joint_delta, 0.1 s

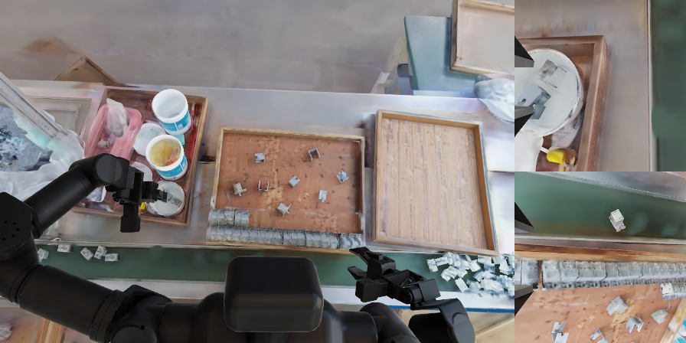R joints 63 -23 -36 -144 21 -17 58, 189 -255 179, 43 51 -75, 87 0 50, 49. L joints 66 108 42 -98 -49 -48 -23, 365 354 119, 10 -20 -98, -1 98 -20, 37. Camera 47 19 1227, 36 2 -93, 5 -100 0

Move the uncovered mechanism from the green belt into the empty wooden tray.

R517492534490561449484499 L500500500500500500500501
